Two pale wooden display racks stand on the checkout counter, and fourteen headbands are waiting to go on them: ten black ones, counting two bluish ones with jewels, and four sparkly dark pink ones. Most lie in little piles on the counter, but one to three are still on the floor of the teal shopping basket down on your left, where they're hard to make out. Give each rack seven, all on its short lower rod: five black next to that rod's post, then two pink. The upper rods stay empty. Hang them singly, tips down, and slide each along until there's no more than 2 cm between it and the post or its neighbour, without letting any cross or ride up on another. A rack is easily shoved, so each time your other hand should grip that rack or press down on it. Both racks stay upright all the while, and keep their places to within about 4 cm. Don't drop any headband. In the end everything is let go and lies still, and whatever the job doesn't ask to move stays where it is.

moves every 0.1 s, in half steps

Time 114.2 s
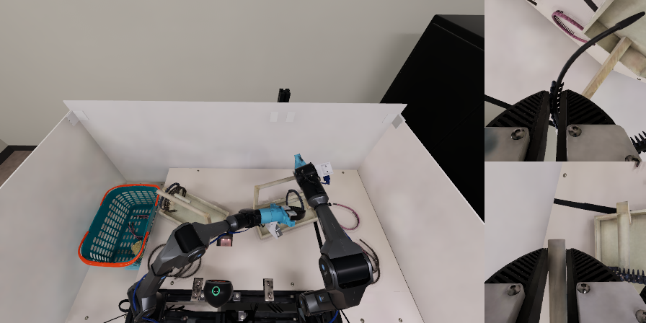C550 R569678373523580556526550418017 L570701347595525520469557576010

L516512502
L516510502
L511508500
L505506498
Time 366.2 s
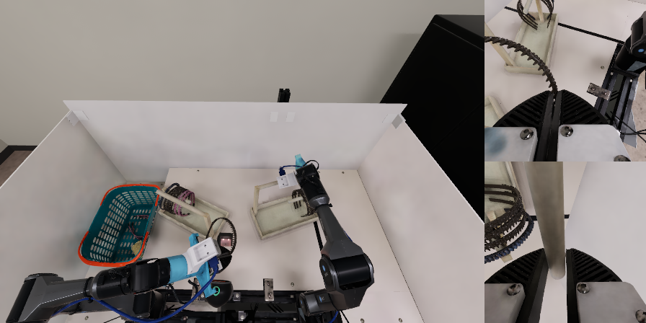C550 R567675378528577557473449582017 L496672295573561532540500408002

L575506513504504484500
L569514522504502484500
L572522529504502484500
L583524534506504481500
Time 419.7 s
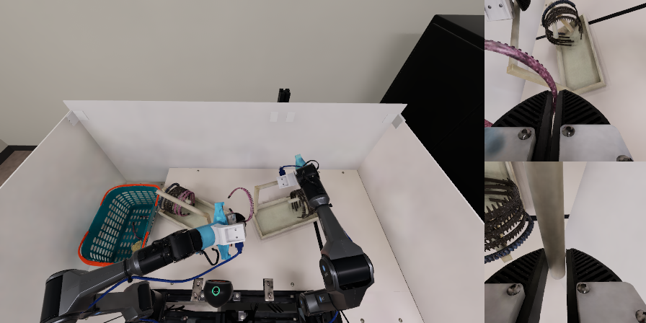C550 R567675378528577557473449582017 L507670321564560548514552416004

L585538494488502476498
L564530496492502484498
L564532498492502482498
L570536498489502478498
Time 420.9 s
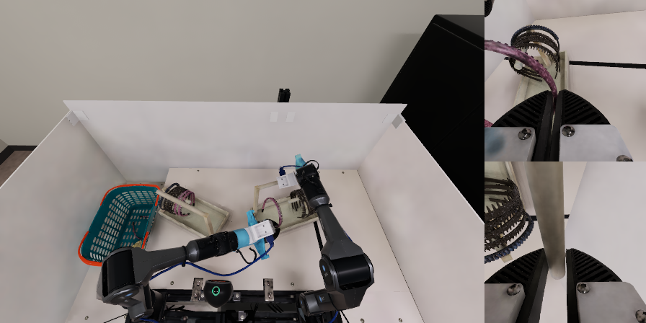C550 R567675378528577557473449582017 L539693325581545536529522407004

L557550536483504474498
L553544535485506474498
L550534537485504472498
L545526538487504473498
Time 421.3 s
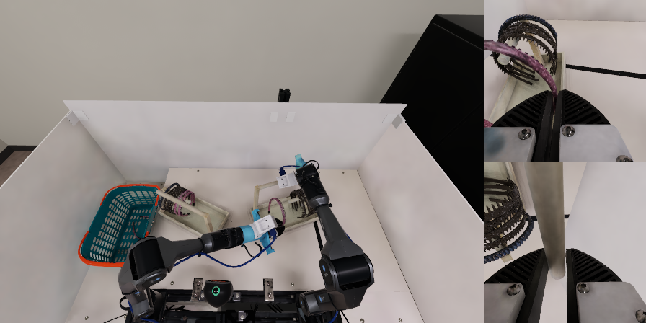C550 R567675378528577557473449582017 L546703331586540532531510405004

L539520536488504476498
L534514529491502479498
L528512522494504483498
L522508520495504485498
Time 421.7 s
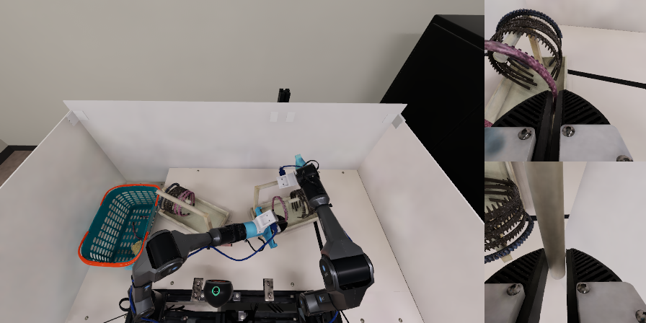C550 R567675378528577557473449582017 L551707336589535530531503405004

L519504516493502484498
L516502513495502487498
L514500512496502488498
L513500512496502488498
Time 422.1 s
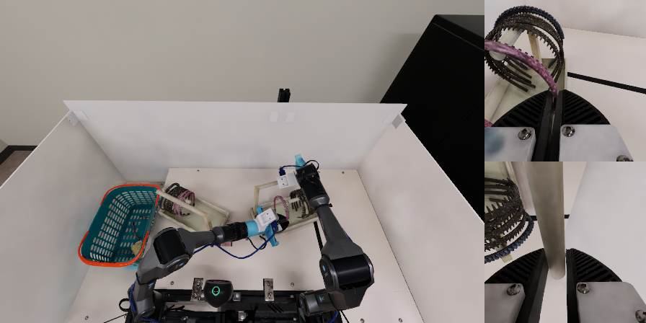C550 R567675378528577557473449582017 L553709338590532530532499405004

L513502512496504488498
L511500511496504490498
L509498506497504492498
L506494502499502493498
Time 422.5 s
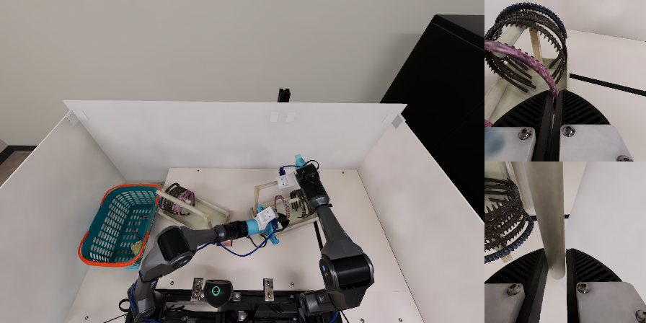C550 R567675378528577557473449582017 L554711340591531529532496405004

L506492500500502494498
L504492500500502494498
L504492500500502494498
L504492500500502494498
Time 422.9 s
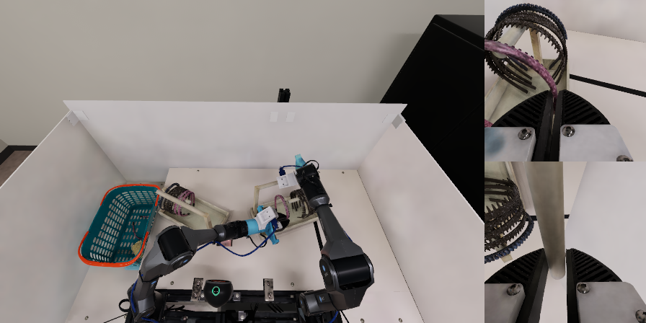C550 R567675378528577557473449582017 L554710340591530529531496405004

L504494502
L502496501
hold
hold
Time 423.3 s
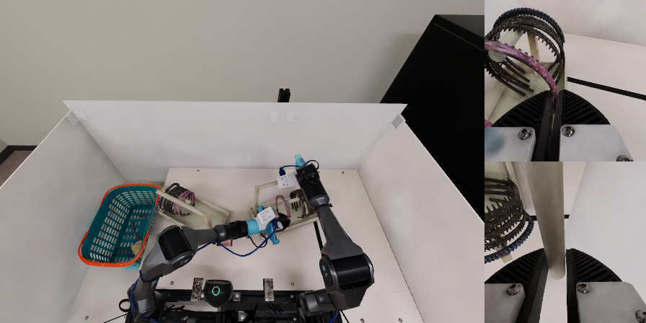C550 R567675378528577557473449582017 L555710339592528528530495405004

hold
hold
L524498510
L546498519501496498498
L538500518
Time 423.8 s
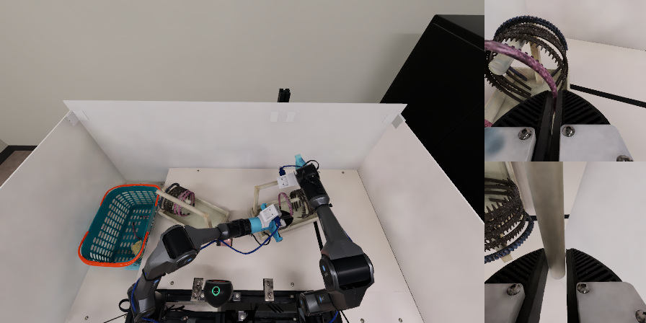C550 R567675378528577557473449582017 L559708342592525529531496405004

L536510513
L536516508
L532516507
L529516503
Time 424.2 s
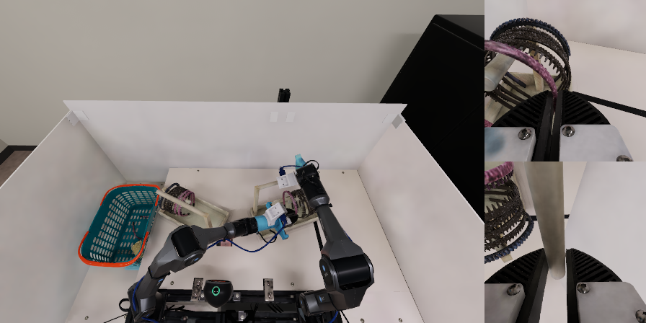C550 R567675378528577557473449582017 L565709345592525530533495406004

L527514502
L523512501
L520514499
L516514498
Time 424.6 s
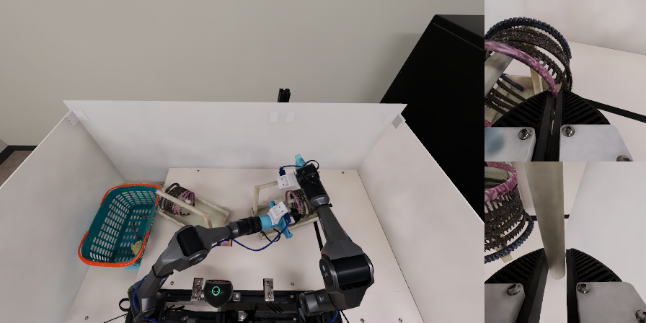C550 R567675378528577557473449582017 L568710346592525531533495406004

L516514498
L516514498
L516510498
L512510496
